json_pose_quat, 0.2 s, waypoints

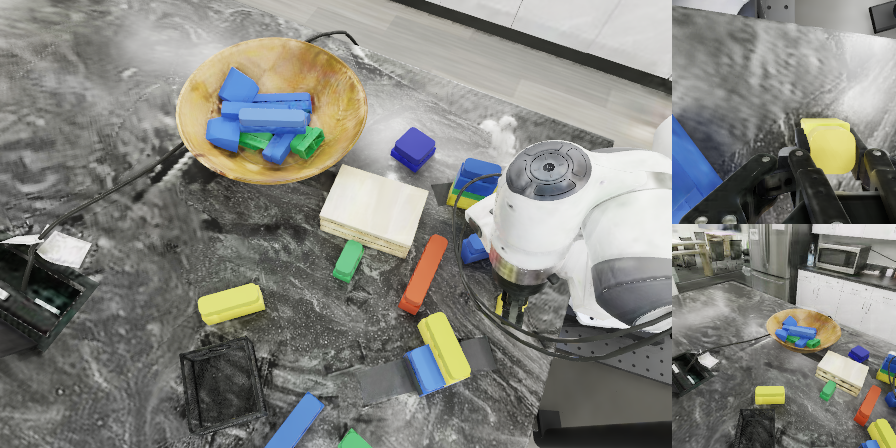R 176 150 32, -26 0 -97, 2 100 -1, 31. Camera 385 428 697, 13 -43 -89, -95 -31 1
{"arm": {"position": [0.176, 0.150, 0.032], "rotation": [0.132, -0.008, -0.991, 0.003], "gripper": 0.031}}

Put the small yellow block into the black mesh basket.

{"arm": {"position": [0.181, 0.149, 0.066], "rotation": [0.130, -0.003, -0.991, 0.000], "gripper": 0.000}}
